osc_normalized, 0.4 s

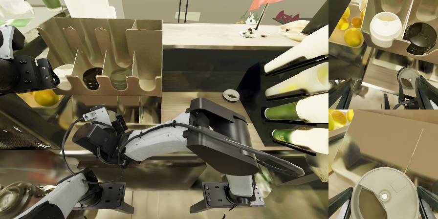R 233 229 133, 86 39 -32, 44 -90 9, 85. L 197 331 347, 67 19 -72, 27 -96 0, 85. Camera -79 13 568, 65 -2 -76, -1 -100 2

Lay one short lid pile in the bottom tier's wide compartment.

[0.047, 0.175, -0.061, 0.044, 0.011, 0.023, -0.61, 0.000, 0.000, 0.000, 0.000, 0.000, 0.000, -0.76]
